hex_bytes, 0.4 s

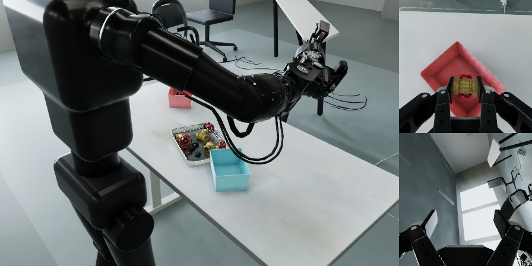R 329 294 1011, 27 -11 95, -33 92 20, 87. L -79 604 1411, 41 84 37, 67 0 -74, 38. Camera 705, 0 52 85, 100 0 0

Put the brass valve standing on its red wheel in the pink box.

8008008008008008000007AA800895800800800FFF
